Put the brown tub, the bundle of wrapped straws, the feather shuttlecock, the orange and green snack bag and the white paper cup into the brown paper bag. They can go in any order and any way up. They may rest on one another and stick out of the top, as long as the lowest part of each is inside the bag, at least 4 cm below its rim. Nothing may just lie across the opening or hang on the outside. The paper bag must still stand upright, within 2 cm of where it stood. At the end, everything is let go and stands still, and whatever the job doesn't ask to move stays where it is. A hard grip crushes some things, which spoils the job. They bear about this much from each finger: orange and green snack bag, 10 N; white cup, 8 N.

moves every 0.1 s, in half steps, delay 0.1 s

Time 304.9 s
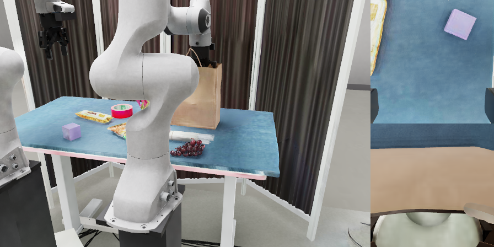C522 R518583564503600500595497469067e482468463 L379551543503600502476502403085e346469428

R496528501502496508500
R496528501502496508500
R496530501502496508500
R498532500502496508500
R498530500501496506500
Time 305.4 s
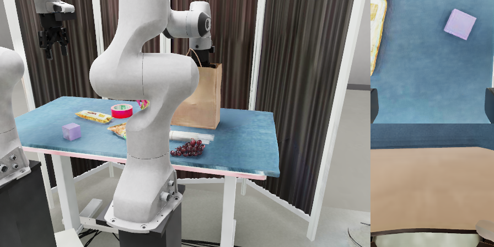C522 R517586564503600500595497469067e482469465 L379551543503600502476502403085e346469428

R498526500501496506500
R497520503501496506500
R497516503502496508500
R498514500502496508500
R498514500502496508510
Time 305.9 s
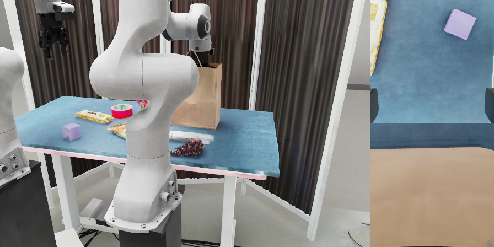C522 R517588564503600500595497469067e482470465 L379551543503600502476502403085e346469428

R500512500501498506510
R500510500501498504509
R498506500
R496502501
hold
